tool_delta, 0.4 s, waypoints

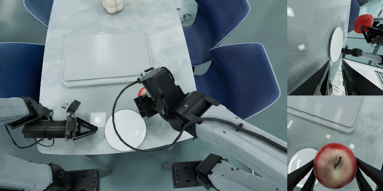R 37 503 209, -26 83 49, 88 -1 48, 78. L -163 565 106, 90 42 7, 42 -91 5, 30. Camera 611, 3 92 39, 100 -4 0

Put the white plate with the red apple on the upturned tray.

R528569492493506511495 L500500501500500500499
